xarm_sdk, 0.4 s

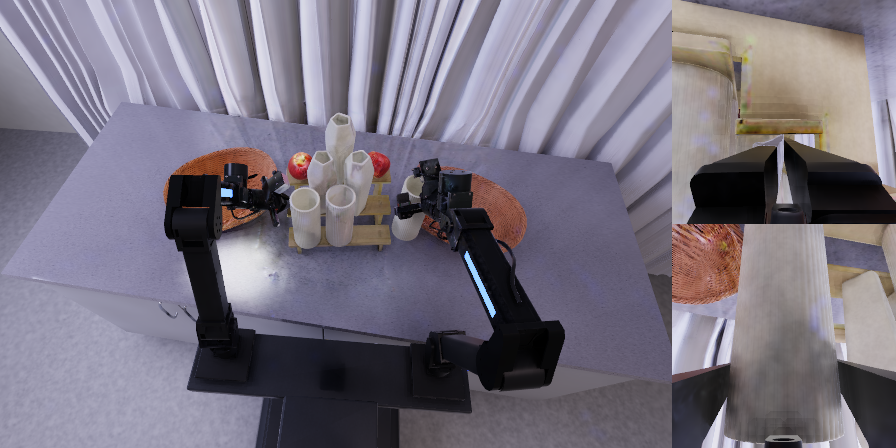R 354 -182 268, 72 24 -65, -31 95 1, 74. L 412 145 121, 33 -81 -48, 93 37 1, 0. Camera -190 -5 990, 53 2 -85, 7 -100 2
right.set_servo_cartesian([354.4, -182.2, 267.6, 179.5, 49.5, -162.6])
right.set_gripper_position(750)
left.set_servo_cartesian([412.2, 145.1, 121.2, 178.5, 61.3, 110.4])
left.set_gripper_position(0)

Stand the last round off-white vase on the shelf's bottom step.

right.set_servo_cartesian([352.3, -99.0, 253.1, 180.0, 51.0, -151.3])
right.set_gripper_position(334)
left.set_servo_cartesian([397.6, 148.7, 97.0, 186.8, 56.5, 119.1])
left.set_gripper_position(2)
